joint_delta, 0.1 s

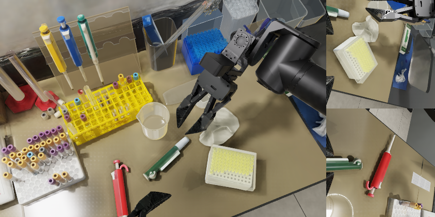R joints -40 -47 46 -83 -16 -2 87, 394 -147 129, -32 69 -65, 92 38 -5, 24. L joints -41 61 -77 -157 65 39 31, 211 -58 200, 33 -76 -56, -92 -40 0, 60. Camera 150 2 832, 40 -15 -90, -35 -94 0

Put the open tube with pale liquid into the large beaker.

R491515505488507552468499 L500500500500500500500501
